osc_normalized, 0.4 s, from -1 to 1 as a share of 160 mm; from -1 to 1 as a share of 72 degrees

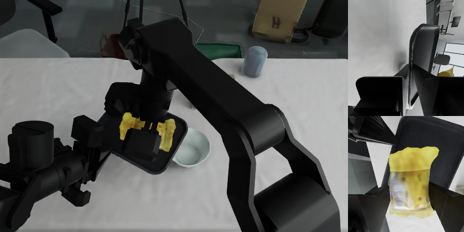R 381 50 180, 4 20 -98, 100 -8 2, 55. L 353 141 131, 73 -39 -55, 50 -23 83, 5. Camera 74 -39 629, 62 7 -78, 10 -99 0

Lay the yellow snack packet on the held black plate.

[0.000, 0.000, 0.000, 0.000, 0.000, 0.000, -0.21, -0.083, -0.085, 0.007, -0.003, 0.000, -0.055, 1.00]
